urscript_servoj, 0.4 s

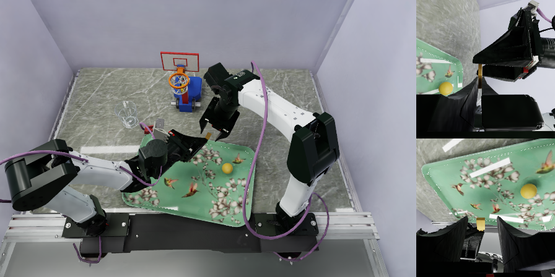R joints 34 99 87 -63 -6 62, 265 -60 166, 15 23 -96, -41 -87 -27, 50. L joints -60 84 25 51 -21 -79, 235 -32 169, 78 -61 -15, -4 -27 96, 6. Camera -197 -38 878, 53 -2 -85, -1 -100 1
servoj([0.5959, 1.7234, 1.5238, -1.1077, -0.1001, 1.0813]) # right
rq_move(107) # right
servoj([-1.0505, 1.4641, 0.4295, 0.8894, -0.3631, -1.3866]) # left
rq_move(238) # left

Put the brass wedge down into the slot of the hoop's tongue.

servoj([0.5971, 1.7234, 1.5191, -1.0990, -0.1001, 1.0831]) # right
rq_move(121) # right
servoj([-1.0505, 1.4641, 0.4295, 0.8894, -0.3631, -1.3850]) # left
rq_move(255) # left
